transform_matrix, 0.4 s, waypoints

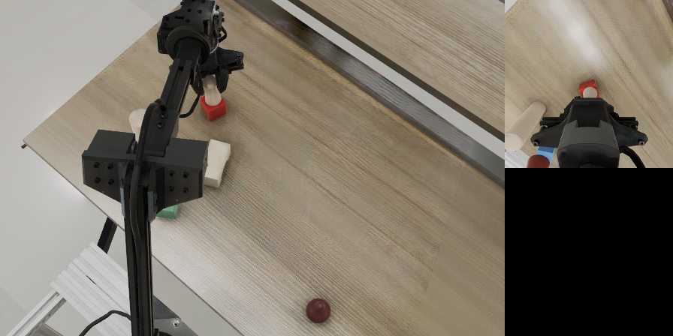R 340 215 78, 2 0 -100, 79 -62 2, 20. Camera 7 -146 833, 32 27 -91, 65 -76 0
matrix: 0.615 0.788 0.018 0.340 0.788 -0.615 -0.002 0.215 0.009 0.016 -1.000 0.078; gripper: 0.020

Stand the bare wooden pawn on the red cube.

matrix: 0.615 0.788 0.022 0.340 0.789 -0.615 0.000 0.215 0.014 0.017 -1.000 0.078; gripper: 0.015
